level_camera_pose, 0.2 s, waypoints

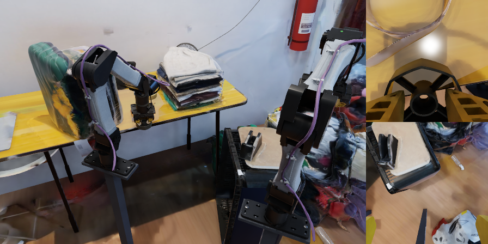R 436 423 728, 17 90 41, 91 2 -41, 93. L -184 694 1005, -7 95 32, 97 0 23, 35. Camera 721, 0 57 82, 100 0 0
R609606432517590541591502459093 L454673501493595532597500523035

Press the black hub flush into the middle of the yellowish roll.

L454673502492595532597500523035
